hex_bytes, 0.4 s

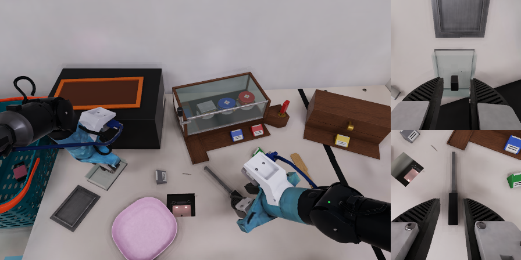R 113 548 254, -40 79 47, 75 -1 66, 33. L -238 565 347, 8 98 18, -90 0 44, 38. Camera 752, 0 77 63, 100 0 0

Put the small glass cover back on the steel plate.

80B7FC8008028007F7A4680A8028037F58087FCA8A
